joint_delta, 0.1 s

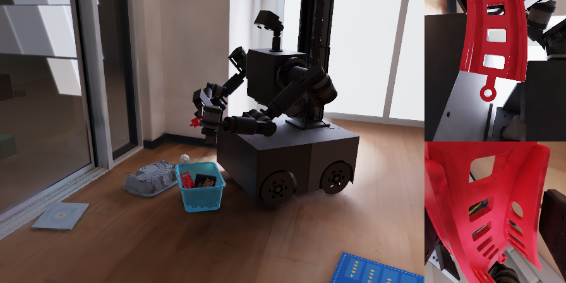R joints 138 -88 22 96 31 -39 -42, 414 86 443, 38 87 -31, -57 -5 -82, 52. L joints -141 -91 80 -54 -78 123 -6, 402 198 464, -39 -90 -17, -13 -13 98, 86. Camera 944 1683 950, -32 -88 -34, -94 34 0

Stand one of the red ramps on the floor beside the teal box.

R500500500500500500500494 L505497491490499500497500
